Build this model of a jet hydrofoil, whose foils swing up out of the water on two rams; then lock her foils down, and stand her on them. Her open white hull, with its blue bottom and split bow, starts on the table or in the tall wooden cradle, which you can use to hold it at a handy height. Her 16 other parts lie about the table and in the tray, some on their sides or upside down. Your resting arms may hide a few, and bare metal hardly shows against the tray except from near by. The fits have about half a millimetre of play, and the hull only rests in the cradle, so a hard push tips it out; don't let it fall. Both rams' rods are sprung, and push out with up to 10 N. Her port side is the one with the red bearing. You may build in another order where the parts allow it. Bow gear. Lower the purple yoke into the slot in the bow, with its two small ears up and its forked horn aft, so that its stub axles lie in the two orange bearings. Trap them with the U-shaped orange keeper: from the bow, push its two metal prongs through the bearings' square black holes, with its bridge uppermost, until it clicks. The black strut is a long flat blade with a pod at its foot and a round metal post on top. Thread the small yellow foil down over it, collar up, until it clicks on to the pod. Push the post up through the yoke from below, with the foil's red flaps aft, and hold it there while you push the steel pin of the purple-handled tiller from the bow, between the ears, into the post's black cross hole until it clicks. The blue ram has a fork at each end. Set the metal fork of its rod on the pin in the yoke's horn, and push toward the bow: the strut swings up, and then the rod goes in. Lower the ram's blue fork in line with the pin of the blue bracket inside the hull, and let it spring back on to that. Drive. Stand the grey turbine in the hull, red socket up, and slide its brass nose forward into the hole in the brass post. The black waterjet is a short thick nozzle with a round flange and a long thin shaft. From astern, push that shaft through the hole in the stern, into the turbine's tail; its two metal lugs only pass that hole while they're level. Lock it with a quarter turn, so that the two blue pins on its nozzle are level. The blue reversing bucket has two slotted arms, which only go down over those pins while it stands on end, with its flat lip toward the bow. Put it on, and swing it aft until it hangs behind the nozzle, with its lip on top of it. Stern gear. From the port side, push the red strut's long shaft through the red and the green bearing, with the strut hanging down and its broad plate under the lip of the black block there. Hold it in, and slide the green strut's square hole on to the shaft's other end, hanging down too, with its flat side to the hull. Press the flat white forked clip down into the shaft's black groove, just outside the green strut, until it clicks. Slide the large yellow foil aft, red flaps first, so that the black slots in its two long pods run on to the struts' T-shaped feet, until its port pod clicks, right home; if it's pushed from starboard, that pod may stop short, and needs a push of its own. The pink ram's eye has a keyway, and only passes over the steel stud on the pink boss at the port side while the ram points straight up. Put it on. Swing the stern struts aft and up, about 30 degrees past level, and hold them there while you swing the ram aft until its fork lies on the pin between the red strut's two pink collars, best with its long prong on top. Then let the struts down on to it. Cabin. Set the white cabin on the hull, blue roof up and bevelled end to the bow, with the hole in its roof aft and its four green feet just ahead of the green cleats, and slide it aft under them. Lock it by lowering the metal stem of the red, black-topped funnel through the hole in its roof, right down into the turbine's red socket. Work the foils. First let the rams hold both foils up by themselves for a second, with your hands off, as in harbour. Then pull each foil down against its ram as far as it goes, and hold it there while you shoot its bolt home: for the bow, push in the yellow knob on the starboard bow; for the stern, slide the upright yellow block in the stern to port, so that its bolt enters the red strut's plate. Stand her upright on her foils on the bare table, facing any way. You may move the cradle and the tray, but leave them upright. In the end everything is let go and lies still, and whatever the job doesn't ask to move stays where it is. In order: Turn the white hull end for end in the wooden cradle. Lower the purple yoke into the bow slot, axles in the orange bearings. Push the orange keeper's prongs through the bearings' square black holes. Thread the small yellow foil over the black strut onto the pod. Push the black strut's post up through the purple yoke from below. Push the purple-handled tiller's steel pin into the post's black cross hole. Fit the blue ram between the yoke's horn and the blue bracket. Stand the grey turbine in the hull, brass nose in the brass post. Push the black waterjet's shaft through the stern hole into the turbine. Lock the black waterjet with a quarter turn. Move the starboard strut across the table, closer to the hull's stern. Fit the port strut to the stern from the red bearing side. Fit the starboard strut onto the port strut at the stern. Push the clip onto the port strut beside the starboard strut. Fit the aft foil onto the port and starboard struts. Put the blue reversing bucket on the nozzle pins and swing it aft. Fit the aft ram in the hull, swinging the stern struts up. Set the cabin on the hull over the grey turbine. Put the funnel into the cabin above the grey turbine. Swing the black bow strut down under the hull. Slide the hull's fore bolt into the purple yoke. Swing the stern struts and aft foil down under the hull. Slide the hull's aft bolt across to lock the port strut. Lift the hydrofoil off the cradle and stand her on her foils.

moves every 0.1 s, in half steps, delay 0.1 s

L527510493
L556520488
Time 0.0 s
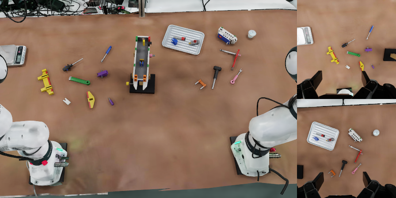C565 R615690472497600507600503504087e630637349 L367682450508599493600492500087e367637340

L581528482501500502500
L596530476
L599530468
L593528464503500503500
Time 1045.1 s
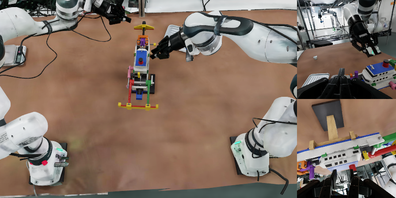C565 R504724416422562495488477404034e622634337 L478714459592525471469505405000e347677381

R521516526469512515500 L500558526491472471500
R524520533469512515500 L501562528490470470500
R523520536467512515500 L500562532489468468500
R521516535469512515500 L501556530491470471500
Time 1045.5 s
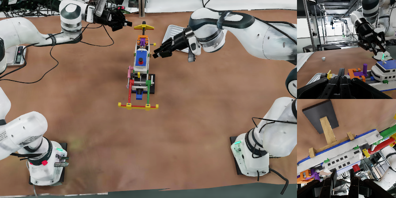C565 R507727419417556491484461410034e621635339 L478726465598513483483503402000e342688384

R524518542466514518500 L528538517493478477500
R523518547463516520500 L555516508495484483500
R526522552459518521500 L550496501497488488500
R527526556454518521500 L538486502499490492500
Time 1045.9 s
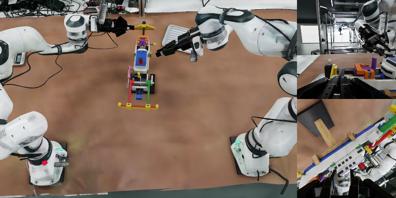C565 R510731423412546488482444419034e618637343 L482735467600503491491500400000e340699387

R528526558453520521500 L517482504500492496500
R526526559450520520500 L501482508501492497500
R526526559450520520500 L497486508501492497500
R524524559450520520500 L496488506501492497500
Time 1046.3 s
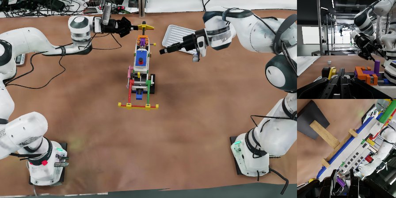C565 R515736429407534488482426435034e613640350 L486734467600502492492499400000e342700388

R526524559450518520500 L497488503501494497500
R526524559448518521500 L499488503501494497500
R528524558448518521500 L499488503501494497500
R528526558448518521500 L498490501501494497500
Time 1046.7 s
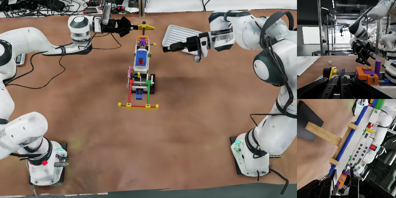C565 R519740436403521491485412455034e608644357 L485734467600502493493499400000e342700388

R527526556448518521500 L498490501501494497500
R526524554448518521500 L498490501501494497500
R524524553448518521500 L498490501501494497500
R520522550451516522500 L498490501501494497500
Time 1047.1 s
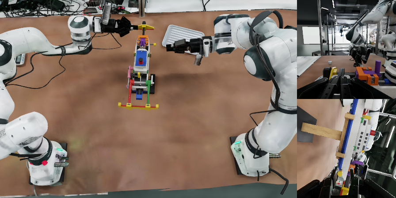C565 R524745444401510498491403478034e605650365 L485734468600501493493499400000e342700388

R514514540462510518500 L499490498
R497506529473506513500 L498494496
R483496522482502509500 L499496492
R474490517485500506500 L497500493
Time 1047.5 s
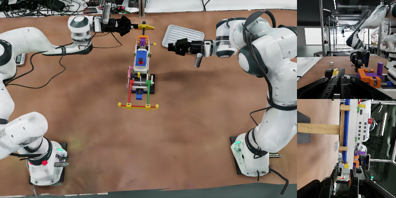C565 R526749448400503504497400493034e603654370 L486733469600500495495500400000e342700388

R475486512487500505500 L497500493
R479490513489500505500 L497500493
R482494514489502505500 L497500493
R480498515488502503500 L497500493
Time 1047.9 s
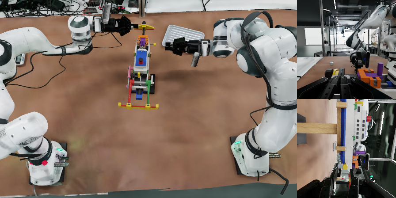C565 R522748449400501504499400496034e602655371 L486733469600500495495500400000e342700388

R484500513490502502500 L497500493
R488500513492502501500 L495498493
R493498514491502499500 L497498497
R496498512491500499500
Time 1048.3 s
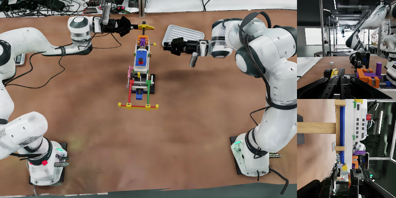C565 R520749449400500504500400497034e601656371 L485733468600500495495500400000e341700388

R498498512491500499500
R497498510491500499500
R497498510491500499500
R497498510491500499500
R497498510493500499500
R497498510493500499500
R497498510493500499500
R499498509493500499500
R499500509493500499500
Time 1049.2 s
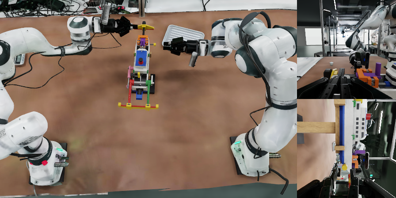C565 R520748449400500504500400497034e601656371 L485732468600500495495500400000e341700387

R499500507494500500500
R499500507494500500500
R500500506494500500500
R500498506
R500498506
R500498506
R500498506
R500498506
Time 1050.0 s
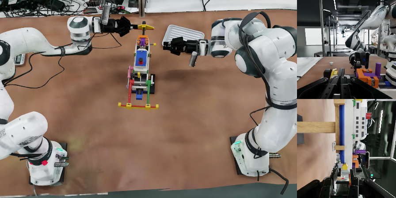C565 R520749450400500504500400498034e601656371 L485732467600500495495500400000e341700387

R500498506
R500498504
hold
hold
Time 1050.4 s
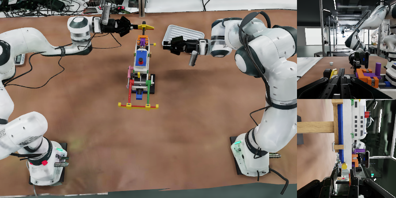C565 R520748450400500504500400500034e601656371 L485733467600500495495500400000e341700388

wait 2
L516504502
L529506503
L536508503
L538508502
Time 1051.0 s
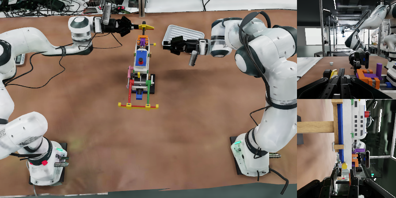C565 R519748450400500504500400501034e601656371 L487732467600501495495500400000e342700388

L532508504
L524508505
L517508506
L515508505
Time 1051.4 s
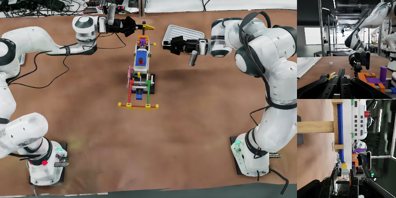C565 R520748450400500504500400501034e601656371 L492733467600501495495500400000e346700389

L515508505
L517508504
L512508504
L508508503
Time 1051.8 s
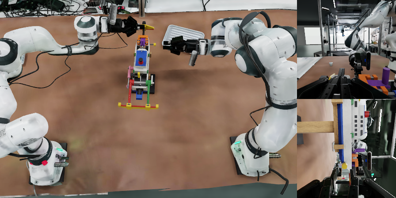C565 R520748450400500504500400501034e601656371 L495733467600502495495501400000e348700390

L504508505
L500508504
L500508504
L500508504
L500508504
L500508504
L499508503
L499508503
L501506502
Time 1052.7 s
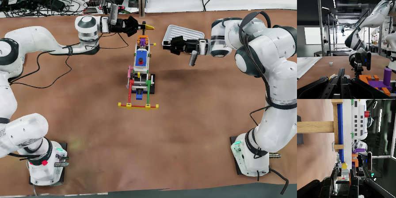C565 R520748450400500504500400501034e601656371 L495733467600502495495501400000e349700390

L501504502
L501504502
hold
hold
hold
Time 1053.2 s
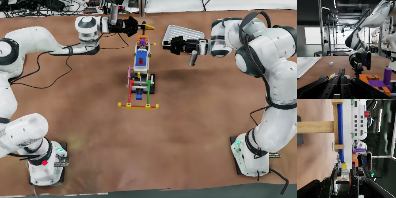C565 R520748450400500504500400501034e601656371 L495733468600502495495500400000e349701390

hold
hold
hold
L499496498
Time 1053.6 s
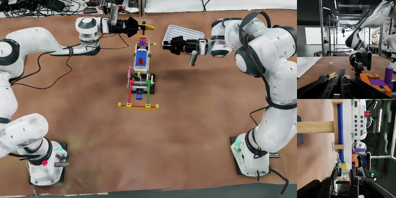C565 R520748450400500504500400501034e601656371 L496734468600501496496499400000e349702390

L499494498
L499496498
L499496498
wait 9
R500500500500500500466 L499518503
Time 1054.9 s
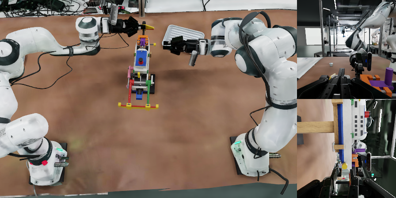C565 R520748450400500504500400501034e601656371 L496733468600500496496499400000e349702390

R500500500500500500466 L499536507
R500500500500500500467 L497552508
R500500500500500500482 L499564507
L502570504
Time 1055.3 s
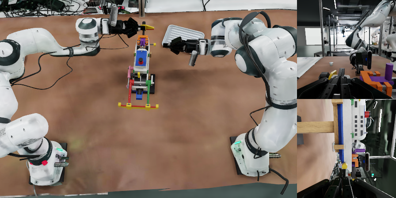C565 R520748450400500504500400501001e601656371 L495737468600500495495500400000e349704391

L504572498
R494500500 L503572492
R487500501 L503572486
R483500500 L502570478
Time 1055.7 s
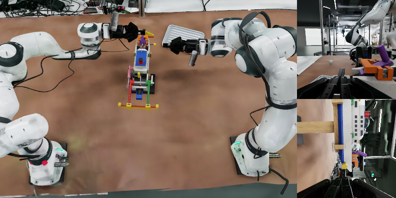C565 R519748450400500504500400501000e601656371 L495745468600499495495499400000e349709391

R479500502 L501570470e498514501
R477500503 L500566457e493508499
R476500505 L500562446
R481500506 L501544454
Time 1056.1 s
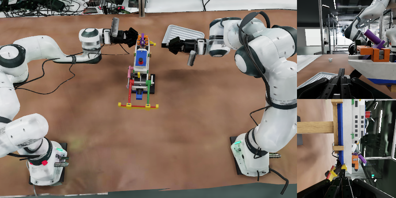C565 R517748450400500503500400500000e601656371 L495753465600499495495501400000e349712391

R481502508 L497536451
R483502507 L496532452
R483504507 L493530451
R486504508 L493526457e483482496
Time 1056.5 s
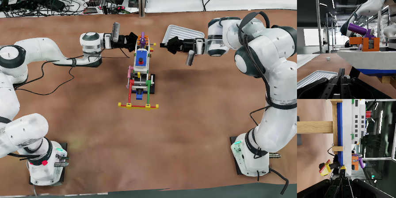C565 R515748450400501503499400499000e600656371 L496757460600499494494501400000e348713391

R486504508497504503500 L492522460e485478495
R484504509 L494520464
R484506509 L491518463499500507500
R485506510 L491516463499500507500
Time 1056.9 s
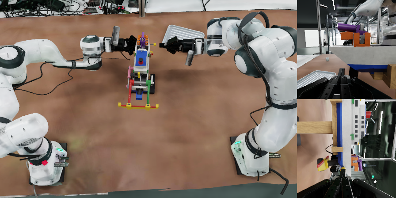C565 R514747449400500502500400499000e600656371 L496759457600497495495501400000e347714391

R486506512 L490516461499500507500
R484506513499504503500 L490518461499500507500
R486508512 L490516465497500508500e490466496
R487508512497504503500 L491514471497500508500e492466497
